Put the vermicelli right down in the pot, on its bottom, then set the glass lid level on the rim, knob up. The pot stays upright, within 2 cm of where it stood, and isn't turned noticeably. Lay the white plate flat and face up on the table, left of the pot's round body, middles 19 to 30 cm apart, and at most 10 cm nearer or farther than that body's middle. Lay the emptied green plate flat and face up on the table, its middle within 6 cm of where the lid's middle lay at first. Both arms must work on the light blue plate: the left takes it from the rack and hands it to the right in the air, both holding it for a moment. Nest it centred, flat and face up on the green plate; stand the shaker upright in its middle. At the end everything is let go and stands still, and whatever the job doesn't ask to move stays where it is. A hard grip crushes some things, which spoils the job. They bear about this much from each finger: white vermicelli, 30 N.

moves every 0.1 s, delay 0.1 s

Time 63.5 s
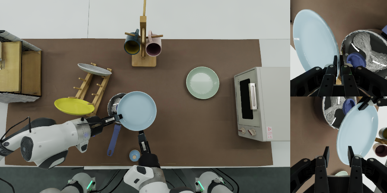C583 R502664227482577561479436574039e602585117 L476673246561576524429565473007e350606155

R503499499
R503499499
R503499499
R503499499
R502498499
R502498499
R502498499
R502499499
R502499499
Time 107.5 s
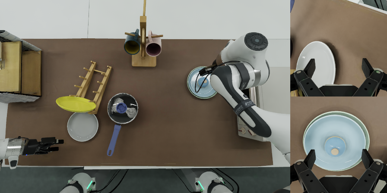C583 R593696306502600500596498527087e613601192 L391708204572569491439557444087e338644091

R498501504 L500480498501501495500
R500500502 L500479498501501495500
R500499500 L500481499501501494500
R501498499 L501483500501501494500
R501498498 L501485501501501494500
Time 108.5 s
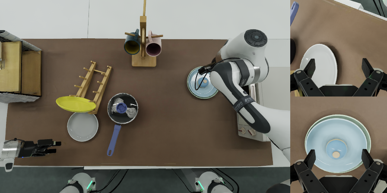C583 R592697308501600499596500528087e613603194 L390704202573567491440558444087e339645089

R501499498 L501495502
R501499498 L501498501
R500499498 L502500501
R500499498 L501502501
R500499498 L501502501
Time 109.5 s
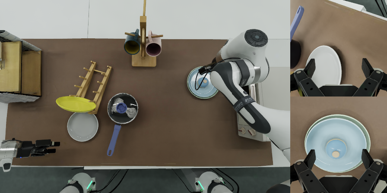C583 R592696308501600499596499528087e613603194 L391701203576565491442561446087e338648089

R500501498 L499502500
L499502500
L499502500
L499502500
L499502500
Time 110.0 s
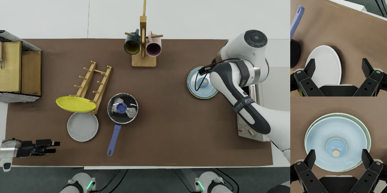C583 R592697307501600499596499528087e613602193 L391702203576565491442560445087e338648089

L499502500
hold
hold
hold
hold
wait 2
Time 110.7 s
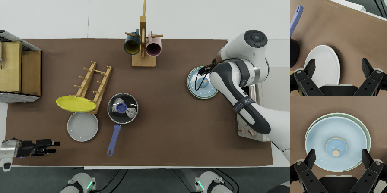C583 R592697307501600499596499528087e613602193 L390702203575565491442559445087e338647090

hold
hold
hold
hold
hold
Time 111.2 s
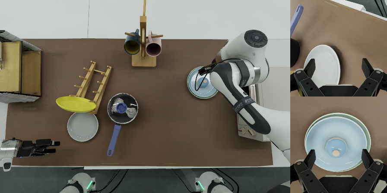C583 R592696307501600499596499528087e613602193 L390702203575565491442559445087e338647090

hold
hold
hold
hold
hold
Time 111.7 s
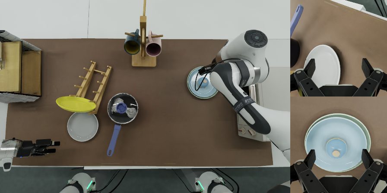C583 R592696307501600499596499528087e613602193 L390702203575565491442560445087e338647090

hold
hold
hold
hold
hold
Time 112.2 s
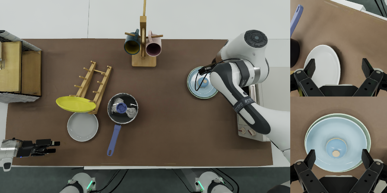C583 R592697307501600499596499528087e613602193 L390702203575565491441560445087e338647090

done
